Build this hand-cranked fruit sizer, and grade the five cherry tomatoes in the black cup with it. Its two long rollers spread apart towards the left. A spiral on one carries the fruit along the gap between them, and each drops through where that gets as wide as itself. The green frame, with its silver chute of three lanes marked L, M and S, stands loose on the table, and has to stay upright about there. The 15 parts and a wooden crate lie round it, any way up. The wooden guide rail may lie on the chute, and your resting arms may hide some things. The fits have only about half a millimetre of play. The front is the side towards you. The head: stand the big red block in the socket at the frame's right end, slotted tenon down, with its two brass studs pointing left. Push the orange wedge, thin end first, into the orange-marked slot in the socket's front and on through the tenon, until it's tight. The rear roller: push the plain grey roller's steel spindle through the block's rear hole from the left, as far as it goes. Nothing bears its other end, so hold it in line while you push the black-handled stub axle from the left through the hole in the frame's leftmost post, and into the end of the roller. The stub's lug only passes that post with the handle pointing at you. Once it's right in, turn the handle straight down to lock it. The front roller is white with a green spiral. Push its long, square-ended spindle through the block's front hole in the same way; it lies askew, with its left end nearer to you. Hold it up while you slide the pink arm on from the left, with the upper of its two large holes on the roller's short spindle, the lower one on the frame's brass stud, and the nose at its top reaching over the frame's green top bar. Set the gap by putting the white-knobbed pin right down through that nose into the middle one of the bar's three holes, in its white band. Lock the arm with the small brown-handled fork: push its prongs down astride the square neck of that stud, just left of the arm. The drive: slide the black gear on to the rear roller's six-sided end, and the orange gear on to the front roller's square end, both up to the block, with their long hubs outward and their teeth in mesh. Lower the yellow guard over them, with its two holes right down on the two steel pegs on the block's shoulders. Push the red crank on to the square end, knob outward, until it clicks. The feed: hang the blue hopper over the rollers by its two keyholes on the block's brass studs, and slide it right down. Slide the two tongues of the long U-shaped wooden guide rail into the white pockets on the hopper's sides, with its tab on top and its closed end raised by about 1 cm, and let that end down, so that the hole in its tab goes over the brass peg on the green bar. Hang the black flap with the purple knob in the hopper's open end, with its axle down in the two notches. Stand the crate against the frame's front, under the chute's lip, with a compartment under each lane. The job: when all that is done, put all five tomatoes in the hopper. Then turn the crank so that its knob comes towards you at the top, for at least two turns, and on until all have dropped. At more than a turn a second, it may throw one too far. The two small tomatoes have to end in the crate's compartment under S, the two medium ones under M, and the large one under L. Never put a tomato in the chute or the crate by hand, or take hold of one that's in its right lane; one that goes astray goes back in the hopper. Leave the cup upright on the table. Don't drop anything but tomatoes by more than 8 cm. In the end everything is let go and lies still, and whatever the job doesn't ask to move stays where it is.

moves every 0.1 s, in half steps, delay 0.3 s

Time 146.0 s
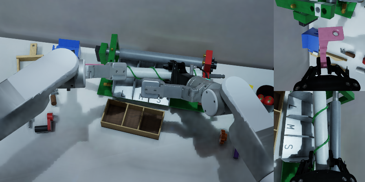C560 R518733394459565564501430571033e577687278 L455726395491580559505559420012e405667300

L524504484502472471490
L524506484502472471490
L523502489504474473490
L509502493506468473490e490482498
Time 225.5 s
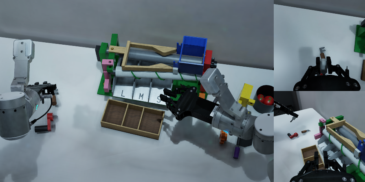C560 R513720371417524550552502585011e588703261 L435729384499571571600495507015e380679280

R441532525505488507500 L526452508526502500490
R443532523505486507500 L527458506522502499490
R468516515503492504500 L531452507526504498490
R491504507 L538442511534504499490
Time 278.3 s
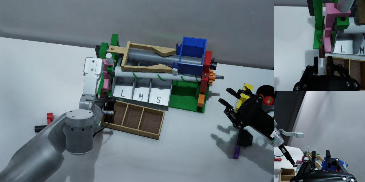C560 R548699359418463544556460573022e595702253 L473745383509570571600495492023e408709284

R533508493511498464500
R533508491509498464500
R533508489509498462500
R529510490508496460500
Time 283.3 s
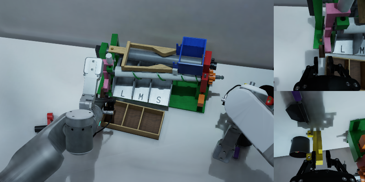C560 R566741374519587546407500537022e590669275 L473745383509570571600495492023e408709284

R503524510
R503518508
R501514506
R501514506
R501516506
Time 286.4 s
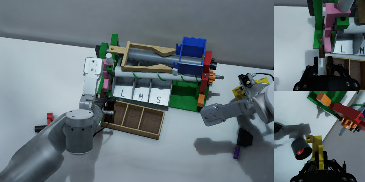C560 R567726378501582557458449575009e598672267 L473745383509570571600495492023e408709284

R498476502508526525492e510504488
R498476502510526525492
R498474500510526525492
R498476500510528527492
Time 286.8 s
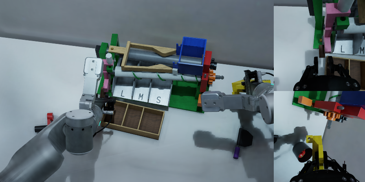C560 R567722379497578562485438577009e600675264 L473745383509570571600495492023e408709284

R498476502510528527492
R498478500508526527492
R498476500508526527492
R498476500510526527492
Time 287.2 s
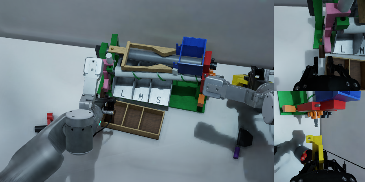C560 R567717379496573568512433573009e602677262 L473745383509570571600495492023e408709284

R498476500510526525492
R498478500508528525492
R492478503508526527492
R486482504510526527492
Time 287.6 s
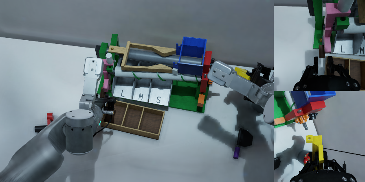C560 R567712379496568573538433564009e602681260 L473745383509570571600495492023e408709284

R485490508510526527492
R479496509508526529492
R477500511508526529492
R476502514508526527492
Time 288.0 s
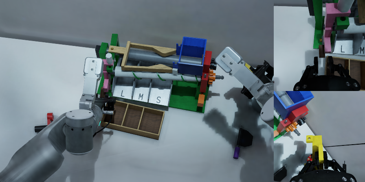C560 R566708380500562578562438549009e599688260 L473745383509570571600495492023e408709284

R476504514508526527492
R476504514508526529492
R476504514508526529492
R476506514508526529492
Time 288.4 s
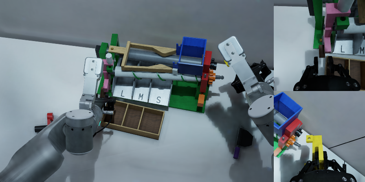C560 R562707383505556582582450528009e587701263 L473745383509570571600495492023e408709284

R478504513508526529492
R477506511506526529492e431524510
R478504513506526529492e425520509
R480502515508526527492
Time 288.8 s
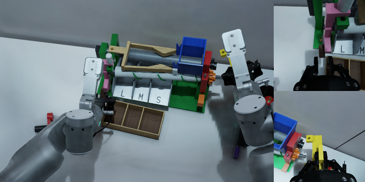C560 R559706386510552585593464511009e573710265 L473745383509570571600495492023e408709284

R476506514508524527492
R477510511508524525492
R479522509505516518492
R481528505501508510492e497504496
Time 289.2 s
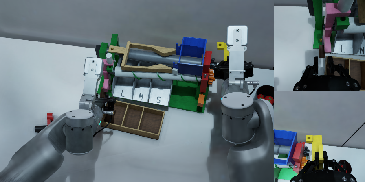C560 R555707389518550585598485488009e557714266 L473745383509570571600495492023e408709284

R490524503499504504492e522502497
R498518502
R496510503
R496514501
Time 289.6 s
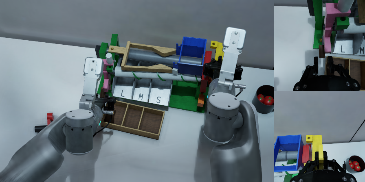C560 R552712390520550584598494480009e550716266 L473745383509570571600495492023e408709284

R496516501e526500496
R496516501e532498499
R502512502
R498506502
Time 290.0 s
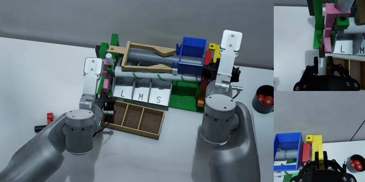C560 R550714391520550584598494480009e551716266 L473745383509570571600495492023e408709284

hold
Re512498500
Re512498500
R504496501
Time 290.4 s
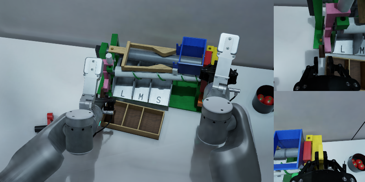C560 R550716391520550584598494480009e555716266 L473745383509570571600495492023e408709284

R500496502
hold
hold
hold
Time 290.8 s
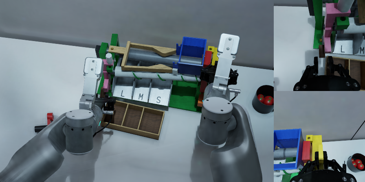C560 R550716391521550584598493480009e556715266 L473745383509570571600495492023e408709284

hold
hold
hold
R500506500
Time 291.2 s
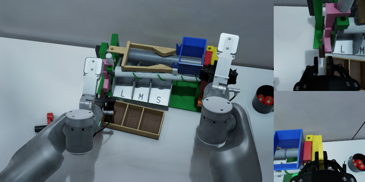C560 R550716391520550584598494480009e556715266 L473745383509570571600495492023e408709284

R500512500
R500514498
R500518498e521500495
R500518498e526498496
R502514500
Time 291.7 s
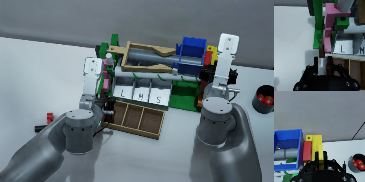C560 R550717391520549585598494480009e557715266 L473745383509570571600495492023e408709284

R500508500
hold
hold
hold
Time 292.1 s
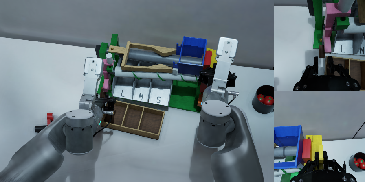C560 R550720391520550584598494480009e559715265 L473745383509570571600495492023e408709284

R500504498
R500508500
R500510500
R502510500
R502506498e514496500
Re514496500
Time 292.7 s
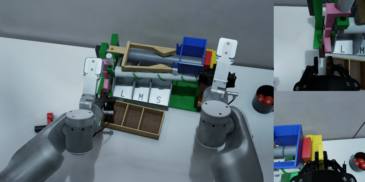C560 R550720391520550584598494480009e560715265 L473745383509570571600495492023e408709284

hold
hold
hold
R500500500500500500514 L473504484500496502532
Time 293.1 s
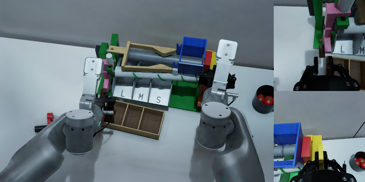C560 R550721391520550584598494480009e561715265 L473745383509570571600495492023e408709283

R500500500500500500509 L449508467502492502532
R500500500500500500507 L437512459502490502523
L461508471502494502507
R497494492 L463506471502496502500
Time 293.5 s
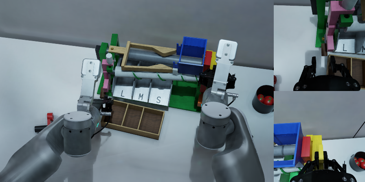C560 R550721391520550584598494480017e561715265 L468746380507569572600496495049e405710281

R496490484e513500494 L450506465502494502500
R495488479e517502491 L435510457502490502500
R498492486 L459508472502494502500
R494490485 L461508471502494502500
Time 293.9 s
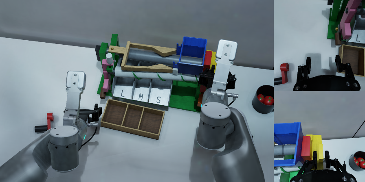C560 R550721390520550584598494480018e562715264 L461747374503568573600497499055e398710276

R493488477 L450506465504492501500
R492484473 L437510457502492502500
R493492483 L459508472
R495498493e516496500 L464508477500496502500
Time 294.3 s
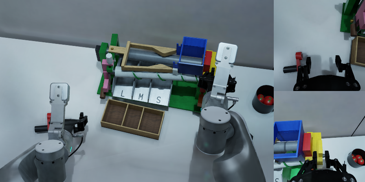C560 R549718386521550584598493480018e564716263 L451748368499567574600498504055e390709269

Re519492503 L464508475502494502500
R502494502 L460510476502494502500e477494467
R498494502 L467508479502494502500
R498496502 L478506485
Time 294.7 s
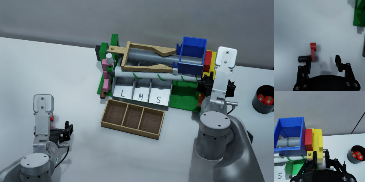C560 R548718383520550584598494480018e564717262 L441750361494566575600499509055e383706262

L485508494
L486510504
Re514492502 L487512506
Re514492502 L487512506500496500500
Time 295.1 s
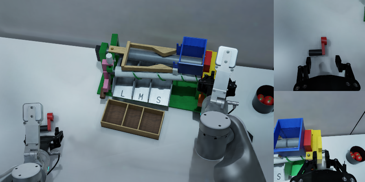C560 R549717383521550584598494480018e566716262 L436751358492565576599500511055e380705258

R506500499 L487510506
R502500500 L489512506
L488510504
L492506501
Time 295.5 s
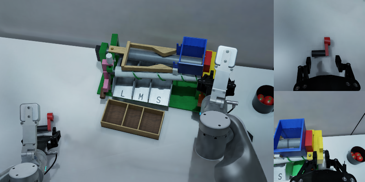C560 R548717383520549585598494480018e567715262 L434753359491565576599500512055e379705257

L496502501
hold
hold
hold
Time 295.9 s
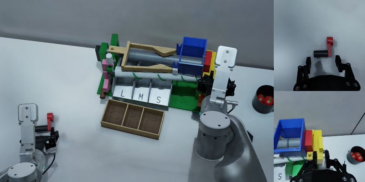C560 R548717383520550584598494480018e567715262 L433755360491565576599500512055e379705257

hold
L499508510502500500500
L499516518
L501518518
L500512514
L500510512
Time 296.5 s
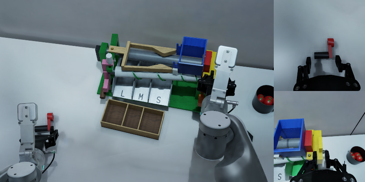C560 R548717383520550584598494480018e567715262 L432756361491564576599499513055e380705257

L501510510
L502510512
L502510512
L501508508
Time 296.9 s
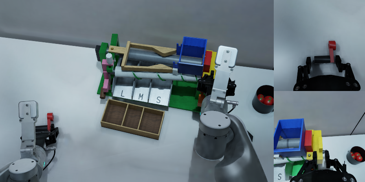C560 R548717383520550584598494480018e567715262 L432758365491564576599499513055e381707258

L503504504500500500460
L502502500500500500460
L502500500500500500460
L502500500500500500460
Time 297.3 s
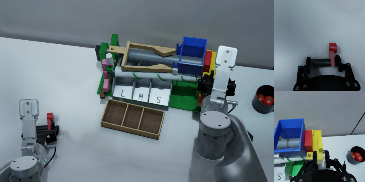C560 R548717383520550584598494480018e567715262 L431760366491564576599499513050e382707259

L502500500500500500460
L502500500500500500460
R493502481505486503517 L504478499502502502490
R485504464509470507517 L506454497505504503490
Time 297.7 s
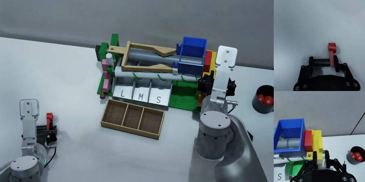C560 R548717383520550584598494480018e568715262 L431760366491564576599499513044e382707259

R487512451511464506512 L518448495511512506490
R484512450511464506500 L525456494517518508490
R484512450509466507500 L534474487520522509490
R485510452509466507500 L536484485522524513490
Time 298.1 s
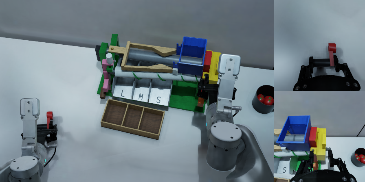C560 R546716379506546589600498494033e575716256 L433755366491562578599501511044e381706259

R485510452509464509500 L540486482522526513490
R487512451509464507500 L539488480520526513490
R489512451509466507500 L538488482522526515490
R487512451511466506500 L540488482522526513490
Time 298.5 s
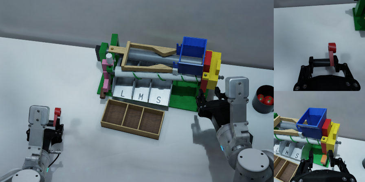C560 R541717370480538590598504520034e590714243 L439748365500548588600508496044e378703257

R487512451511466506500 L540488482522526513490
R489514451509464507500 L540486484522526513490
R487514451509464507500 L538490484522526513490
R489514453509466507500 L534490485522524515490
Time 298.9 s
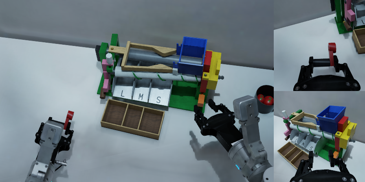C560 R537718359452527583587507549034e601708232 L449743362515530594595522478044e376701255

R487514451509466507500 L534490485522524515490
R487514453509466507500 L536488485522526513490
R485514454509466507500 L534486487524526513490
R485512456509466507500 L535486489524524515490
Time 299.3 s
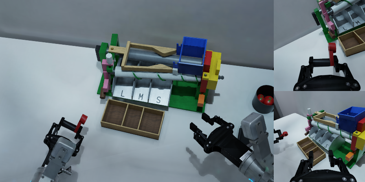C560 R534718350432518571573507568034e604705228 L456740359529518594588534467044e375700255

R485508456509464509500 L537486488522524515490
R483508456509464509500 L539482488522524513490
R480506462509468507500 L537482488524524513490
R477504465509470507500 L537484488524526513490
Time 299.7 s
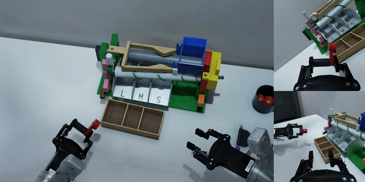C560 R531720340415509552552505585034e604705229 L464737356545505589577549459044e375699255

R463502479507478507500 L537486488524526515490
R448504494505484503500 L537482488524524515490
R463500497504492501500 L537482488524524513490
R488498500 L537482488524524513490
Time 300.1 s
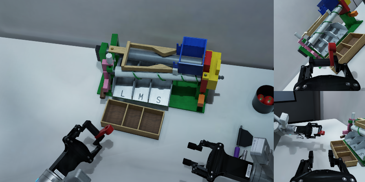C560 R526721332405502532532501595034e602707233 L472733353561495579563564455044e376699257

L537484490524524513490
L539482490524526513490
L537482490524526513490
L537480490524524515490
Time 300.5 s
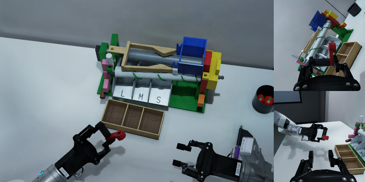C560 R521721332404500527527499596034e599709236 L480730349575489565548577458044e377700260

L537480490524524515490
Re507490505 L537480488526526512490e517508520
Re507488507 L537480490526524512490e522510523
L535478493524522513490
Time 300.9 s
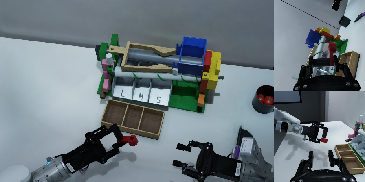C560 R521722332404500527527499596034e599708236 L490726346588487545530589466044e380700265

L537476492524524513490
L537478492526526512490
L524486496515514506490
L520486497513512506490
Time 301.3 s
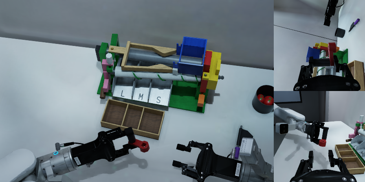C560 R521722332404500527527499596034e600708237 L497723343596490526516596478044e384701270

L521490493515516508490
L524484496515516508490
L514492500509508505490
Re507490505 L510492499507506503490
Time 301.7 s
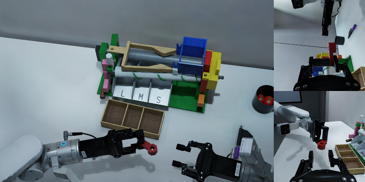C560 R521722332404500527527499596034e600707237 L502721341599493514509599487044e387701274

Re507490507 L512496496507508503490
L514492496509508505490
L514492496509508505490
L514492496509508505490
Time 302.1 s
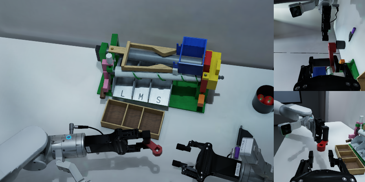C560 R521722332404500527527499596034e601707237 L505719340600496506505600493044e389700278

L512492498509508503490
L506496499504504501490
hold
hold
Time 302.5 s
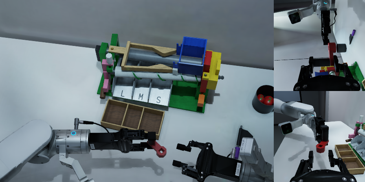C560 R521722332404500527527499596034e601706237 L508718339600499500501600499044e391699280

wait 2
R484500504
R473500508498500502500
R472500504
R479500505
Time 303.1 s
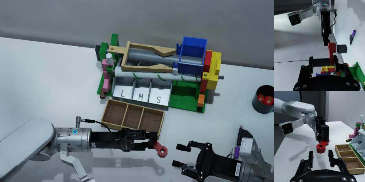C560 R521722332404500528528499596034e601706237 L508718339600499499501600500044e392699281

R481502505
R481502505
R486502502
R486500502
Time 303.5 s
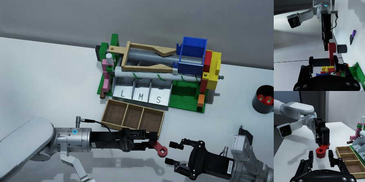C560 R516722333404499528528500596034e599707239 L508718339600499499501600500044e392699281

R484500504
R482500503
R486500502
R492500499500500500466
